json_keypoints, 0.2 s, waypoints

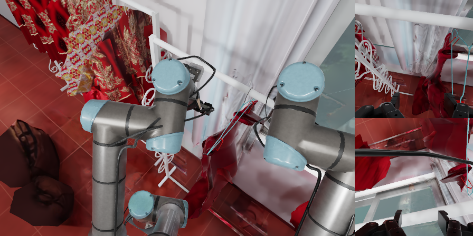R 365 -135 1788, 45 -24 -86, 47 88 0, 59. L 293 167 1748, 46 -1 -89, 0 -100 1, 71. Camera -127 -2 2360, 48 26 -83, 48 -88 0
{"right": {"points": [310.9, -106.7, 1891.6, 346.0, -170.4, 1788.3, 383.5, -100.4, 1788.4]}, "left": {"points": [237.9, 168.1, 1854.7, 292.5, 121.1, 1748.4, 292.9, 212.3, 1747.4]}}

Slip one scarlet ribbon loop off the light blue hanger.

{"right": {"points": [330.3, -116.2, 1902.9, 363.0, -181.2, 1799.4, 403.3, -112.2, 1799.6]}, "left": {"points": [230.2, 153.8, 1847.5, 285.1, 109.3, 1741.3, 285.3, 196.0, 1740.5]}}
